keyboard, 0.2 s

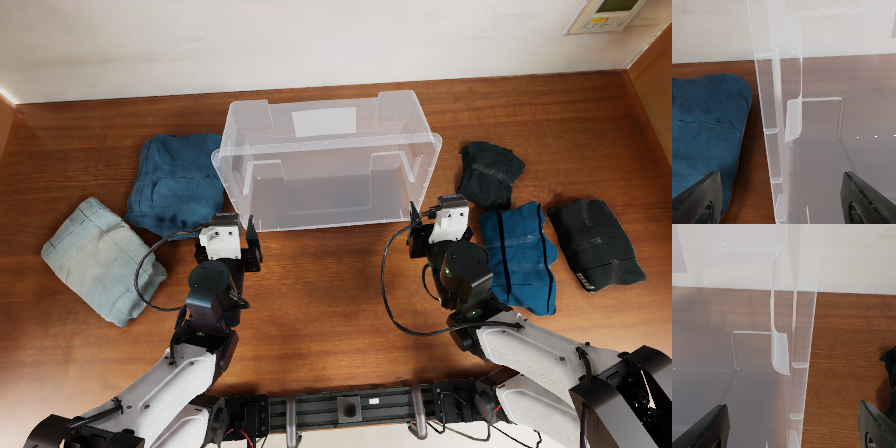R 174 643 283, -11 25 96, 99 -2 12, 59. L -189 647 252, -5 27 96, 100 3 5, 59. Camera 792, 0 93 36, 100 0 0

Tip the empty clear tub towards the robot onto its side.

R> d2 r26 s18 k2 L> d2 r26 s18 k2
